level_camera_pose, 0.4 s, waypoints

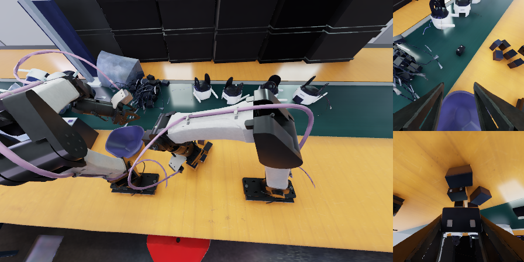R -21 490 209, 30 93 23, -72 7 69, 52. L -288 409 366, 61 69 39, 54 -1 -84, 51. Camera 594, -2 84 55, 100 3 0
R495623302530593523428507569052 L428602342561569539554499416051

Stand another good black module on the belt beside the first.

R494622305529595515435507576041 L428602342561569539555499416052
